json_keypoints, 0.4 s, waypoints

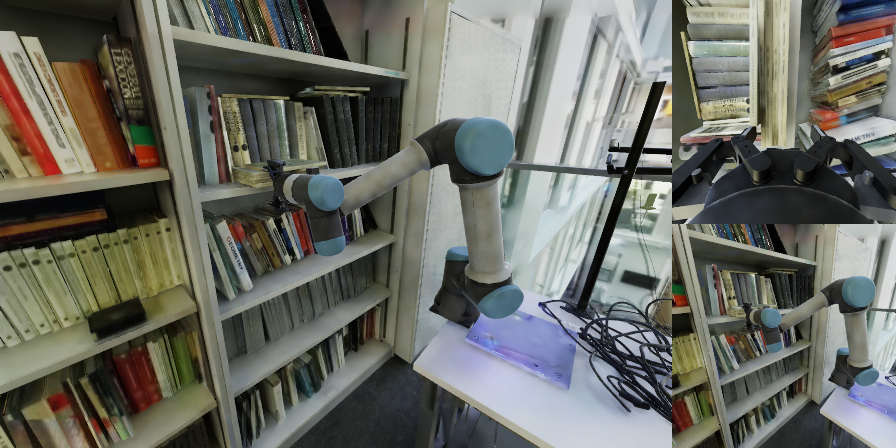R 451 429 447, 99 -12 -11, -11 0 -99, 85. Camera -249 887 624, 64 -69 -34, -73 -68 0
{"arm": {"points": [332.1, 443.1, 460.0, 456.3, 428.7, 499.0, 444.7, 429.2, 394.6]}}

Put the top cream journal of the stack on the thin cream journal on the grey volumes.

{"arm": {"points": [318.5, 424.0, 483.0, 441.4, 411.5, 511.5, 433.1, 412.2, 429.9]}}
